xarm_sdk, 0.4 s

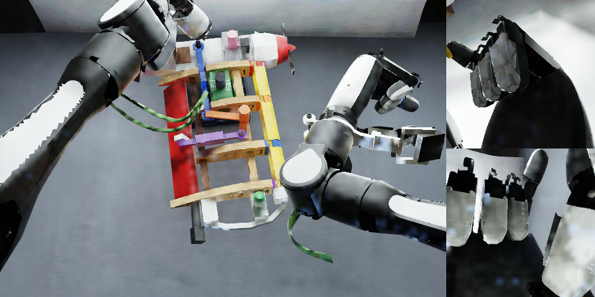R 527 -227 111, 7 -66 -74, -99 7 -15, 23, tips 38 97 69, 40 49 74, 25 72 4, 40 72 -9, 54 69 -26. L 669 85 148, 25 -83 -50, 92 36 -13, 3, tips 32 -83 65, 30 -54 65, 17 -69 6, 31 -69 -8, 46 -70 -20. Camera 169 52 745, 44 0 -90, 0 -100 0
right.set_servo_cartesian([526.7, -226.7, 110.7, -168.9, -40.7, -101.1])
right.set_gripper_position(193)
right.move_thumb(38.2, 96.5, 68.9)
right.move_index(40.3, 49.4, 74.5)
right.move_middle(25.1, 72.4, 4.1)
right.move_ring(39.5, 72.3, -8.6)
right.move_little(54.5, 68.8, -25.6)
left.set_servo_cartesian([669.1, 84.9, 147.6, -165.5, 58.8, 123.6])
left.set_gripper_position(27)
left.move_thumb(31.7, -83.0, 64.9)
left.move_index(30.2, -53.8, 65.0)
left.move_middle(17.4, -68.8, 5.9)
left.move_ring(31.5, -69.0, -7.6)
left.move_little(45.9, -69.7, -20.4)

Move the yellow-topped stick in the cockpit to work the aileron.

right.set_gripper_position(238)
right.move_thumb(38.1, 96.3, 68.9)
right.move_index(40.3, 49.5, 74.4)
left.set_servo_cartesian([653.5, 84.8, 154.6, -173.9, 59.4, 116.3])
left.set_gripper_position(0)
left.move_thumb(31.8, -82.6, 64.8)
left.move_index(30.2, -54.0, 64.9)
